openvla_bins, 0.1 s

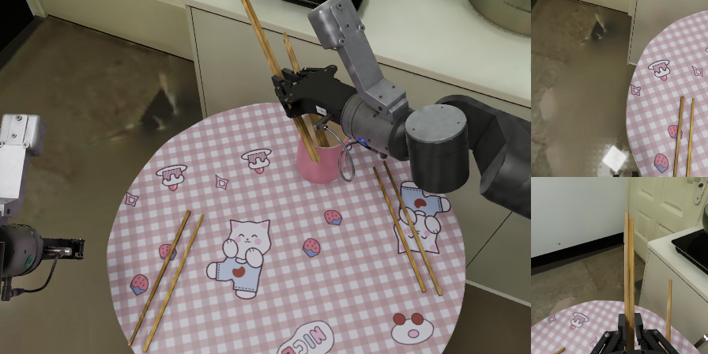R 25 -133 737, -59 -39 71, 77 -55 34, 10. L -277 98 753, 2 12 99, 100 3 -2, 14. Camera 823, 0 -53 -85

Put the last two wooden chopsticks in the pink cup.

132 117 130 137 121 130 0 128 128 128 128 128 128 53
